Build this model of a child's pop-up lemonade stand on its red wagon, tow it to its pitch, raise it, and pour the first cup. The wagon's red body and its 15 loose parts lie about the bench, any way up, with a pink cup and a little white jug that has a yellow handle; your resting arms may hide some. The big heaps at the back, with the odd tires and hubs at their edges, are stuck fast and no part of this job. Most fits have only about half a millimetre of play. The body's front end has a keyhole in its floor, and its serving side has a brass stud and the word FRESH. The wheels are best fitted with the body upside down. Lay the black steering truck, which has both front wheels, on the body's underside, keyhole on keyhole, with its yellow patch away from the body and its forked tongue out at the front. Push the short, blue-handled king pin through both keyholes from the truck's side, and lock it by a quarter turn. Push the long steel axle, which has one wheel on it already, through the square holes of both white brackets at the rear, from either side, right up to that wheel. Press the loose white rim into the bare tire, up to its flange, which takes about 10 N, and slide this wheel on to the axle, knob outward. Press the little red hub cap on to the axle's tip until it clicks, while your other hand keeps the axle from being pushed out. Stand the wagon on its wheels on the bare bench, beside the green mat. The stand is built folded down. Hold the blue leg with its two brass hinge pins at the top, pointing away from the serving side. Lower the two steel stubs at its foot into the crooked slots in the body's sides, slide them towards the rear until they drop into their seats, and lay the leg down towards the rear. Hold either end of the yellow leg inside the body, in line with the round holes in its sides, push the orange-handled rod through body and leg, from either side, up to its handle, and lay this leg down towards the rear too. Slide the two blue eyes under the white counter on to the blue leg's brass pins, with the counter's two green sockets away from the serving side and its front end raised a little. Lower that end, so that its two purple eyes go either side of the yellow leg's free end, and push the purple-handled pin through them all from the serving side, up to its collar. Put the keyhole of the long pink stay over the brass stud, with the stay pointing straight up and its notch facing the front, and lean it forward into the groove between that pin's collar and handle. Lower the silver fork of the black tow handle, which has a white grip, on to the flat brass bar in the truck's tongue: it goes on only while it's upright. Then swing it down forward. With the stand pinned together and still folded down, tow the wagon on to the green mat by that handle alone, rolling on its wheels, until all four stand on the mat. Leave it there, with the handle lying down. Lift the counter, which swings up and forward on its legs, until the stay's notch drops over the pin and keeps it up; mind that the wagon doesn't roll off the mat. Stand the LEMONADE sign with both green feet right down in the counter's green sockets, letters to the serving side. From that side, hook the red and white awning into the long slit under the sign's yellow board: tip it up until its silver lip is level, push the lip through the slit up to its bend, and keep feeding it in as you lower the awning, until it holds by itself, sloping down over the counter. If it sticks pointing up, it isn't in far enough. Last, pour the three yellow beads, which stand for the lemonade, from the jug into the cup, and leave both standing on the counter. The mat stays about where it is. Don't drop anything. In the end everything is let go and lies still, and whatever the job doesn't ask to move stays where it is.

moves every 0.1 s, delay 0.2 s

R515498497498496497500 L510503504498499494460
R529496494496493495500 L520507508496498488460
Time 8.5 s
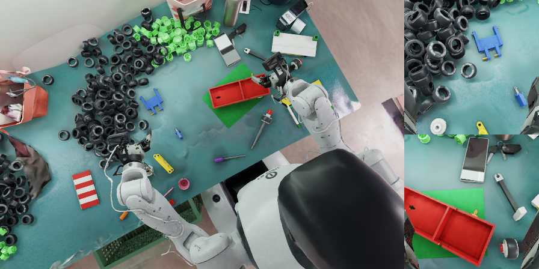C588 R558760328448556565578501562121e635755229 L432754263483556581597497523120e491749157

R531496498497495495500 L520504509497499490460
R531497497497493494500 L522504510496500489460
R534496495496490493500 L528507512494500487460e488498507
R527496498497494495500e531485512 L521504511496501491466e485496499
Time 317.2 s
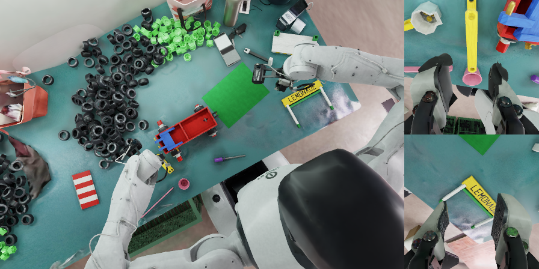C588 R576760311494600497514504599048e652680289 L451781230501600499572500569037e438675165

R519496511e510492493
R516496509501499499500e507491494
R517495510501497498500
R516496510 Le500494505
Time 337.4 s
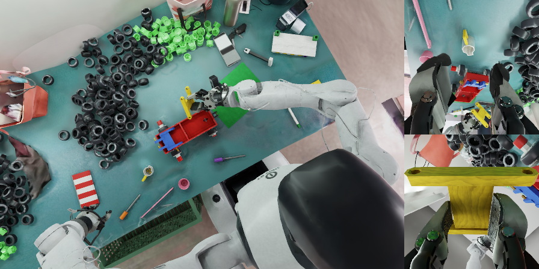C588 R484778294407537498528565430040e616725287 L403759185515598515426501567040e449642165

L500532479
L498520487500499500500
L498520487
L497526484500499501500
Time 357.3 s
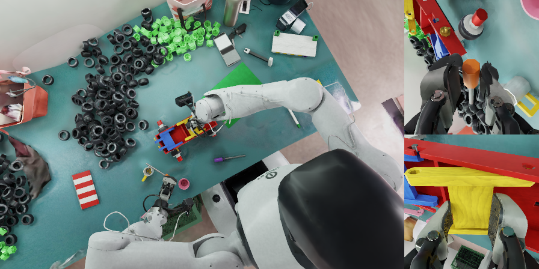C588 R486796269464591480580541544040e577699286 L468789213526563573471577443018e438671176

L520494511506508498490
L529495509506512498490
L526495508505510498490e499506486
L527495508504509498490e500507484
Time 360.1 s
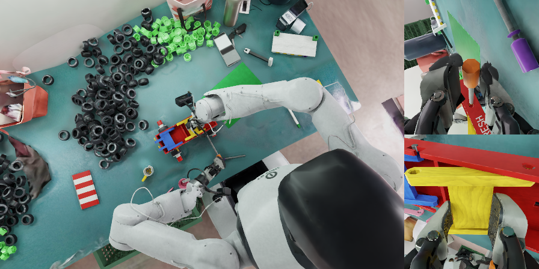C588 R486796269464591480580541544040e577699286 L521799232564543564463590477018e443702188

L498501502
hold
hold
hold
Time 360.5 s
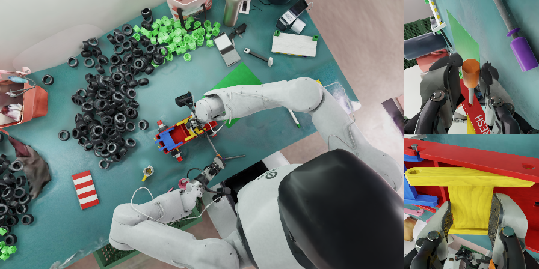C588 R486796269464591480580541544040e577699286 L521799232563543565462590478018e443702188

L499499503
L499498505
L499498505
L499498504
L499499504
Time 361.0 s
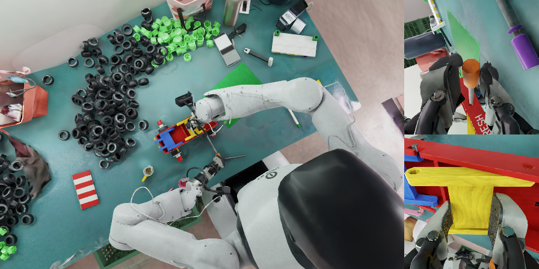C588 R486796269464591480580541544040e577699286 L520799234563543565462590477018e443702188

L499499504
L500499502
hold
hold
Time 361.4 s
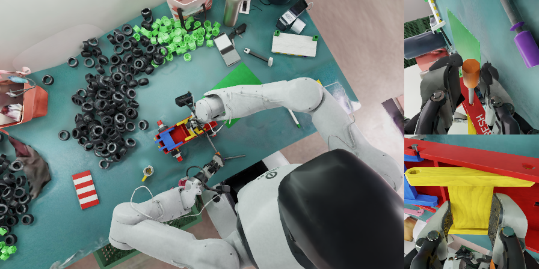C588 R486796269464591480580541544040e577699286 L520799235563543565462590477018e443701188

hold
L500499501500499500490
L499498502
L499498503
L498499503
L498500503
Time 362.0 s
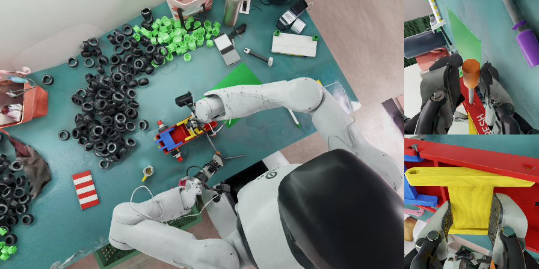C588 R486796269464591480580541544040e577699286 L520798235562543565462590477018e443701189

L498500504
L498500504
L498500504
L497500504
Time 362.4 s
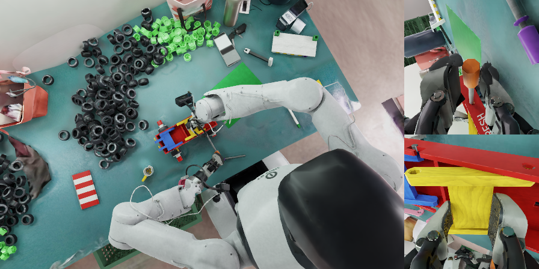C588 R486796269464591480580541544040e577699286 L519798236562543565462590477018e443701189

L497500505
L497499505
L498499505
L498499504
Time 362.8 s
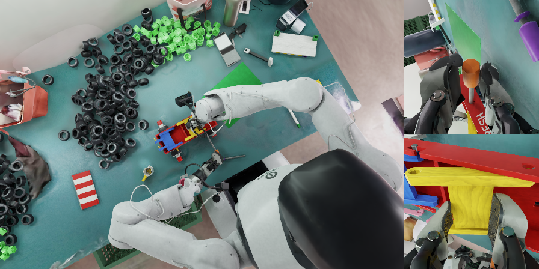C588 R486796269464591480580541544040e577699286 L518798238562543565462590477018e443701189

L498499505
L496499507
L495500508
L497500505
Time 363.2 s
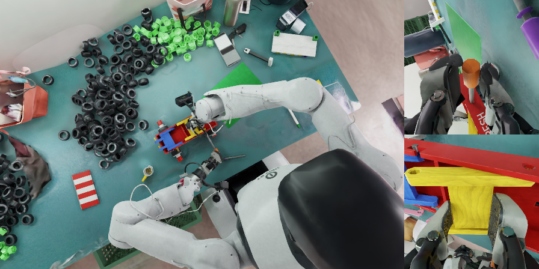C588 R486796269464591480580541544040e577699286 L518798239563543565462590477018e443700190

L497500505
L497500506
L496500507
L496500506
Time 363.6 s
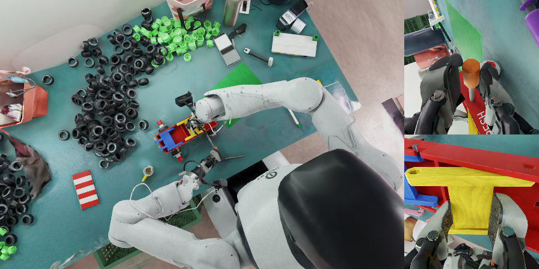C588 R486796269464591480580541544040e577699286 L517798241562543565462590477018e443700191

L496499507e499500496
L496499507e499501496
L496499507
L496500507
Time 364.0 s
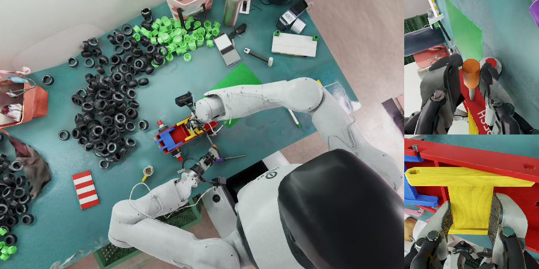C588 R486796270464591480580541544040e577699286 L515798244563543565462590477018e443699191

L496500506
L496500506
L496500507
L496500507
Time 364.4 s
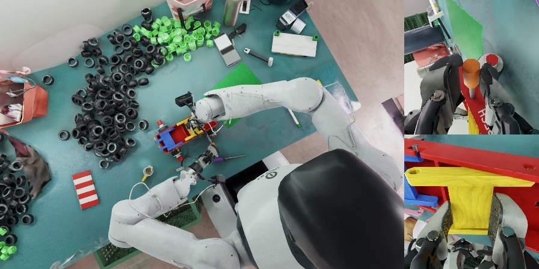C588 R486796270464591480580541544040e577699286 L514798245563543565462590477018e443699191

L496500507
L496500507
L496500506e499501496
L496500506e499502495
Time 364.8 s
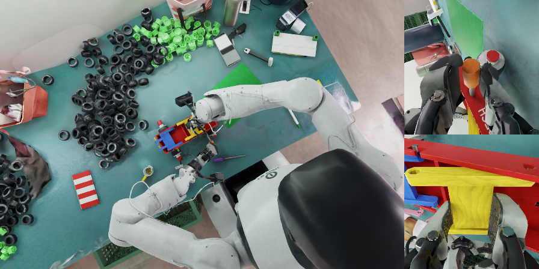C588 R486796270464591480580541544040e577699286 L513798248562543565462590477018e443699191

L495499507
L496499507
L497500504
L498500502
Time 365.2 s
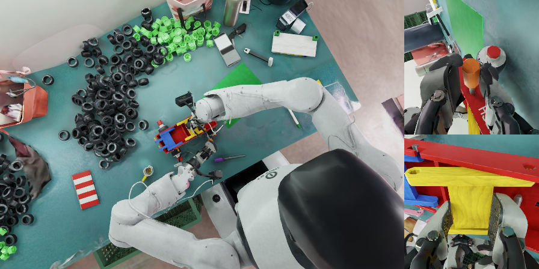C588 R487796270464591480580541544040e577699286 L512798250563543565462590477018e443699191

L499499501
L499499501
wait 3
L498500503
L497500505
L496500506
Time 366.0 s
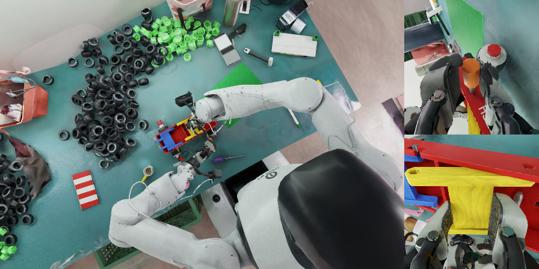C588 R486796270464591480580541544040e577699286 L511798251563543565462590477018e443699191

L497500505
L497500505
L498500505
L498500504
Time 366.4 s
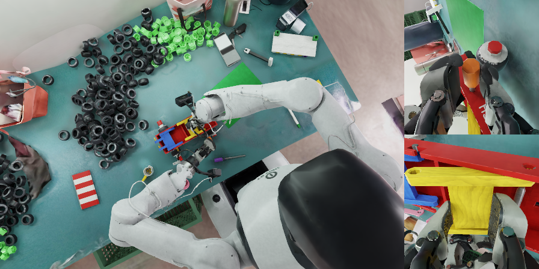C588 R486796269464591480580541544040e577699286 L510798252562543565462590477018e443699191

L498500504e499502496
L498500504e499503495
L498500504
L498500504
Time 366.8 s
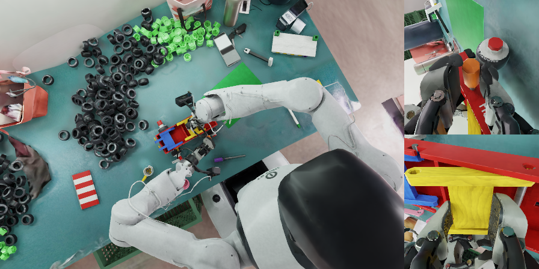C588 R486796270464591480580541544040e577699286 L510798254562543565462590477018e443699191

L498500504
L497500505
L496500506
L496500507
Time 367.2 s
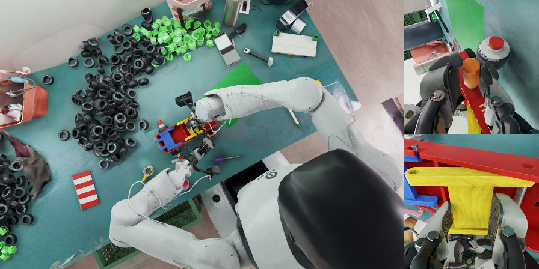C588 R486796270464591480580541544040e577699286 L509798254563543565462590477018e443700191

L496499507
L496499507
L497499506
L496499506
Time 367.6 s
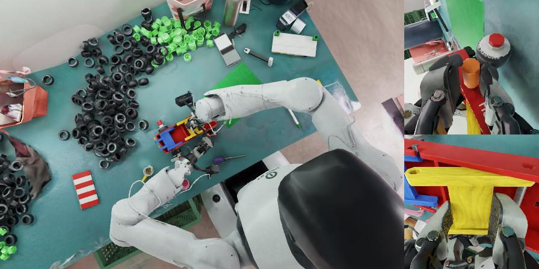C588 R486796270464591480580541544040e577699286 L509799256563543565462590476018e443700191

L497499506e499503496
L496499507e499503496
L496499506
L496499507
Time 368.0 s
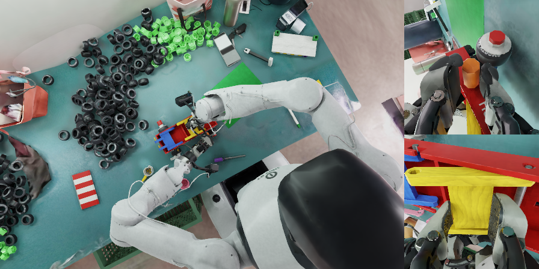C588 R486796270464591480580541544040e577699286 L508799257563543564462590477018e443700191

L496499507
L495499507
L497499506
L498499505
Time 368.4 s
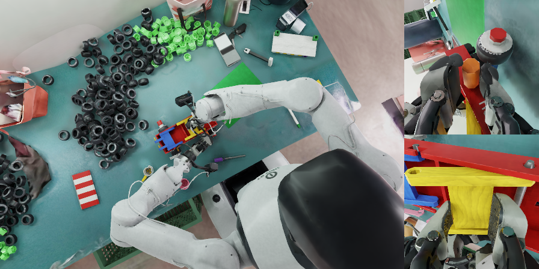C588 R486795270464591480580541544040e577699286 L507799258563543565462590477018e443700191

L498499503
L498499503
L498499503
L498499503
L498499503
L498499503
L498499503
L498499503501499500514
L498499503501499500512
L499499503500499500509
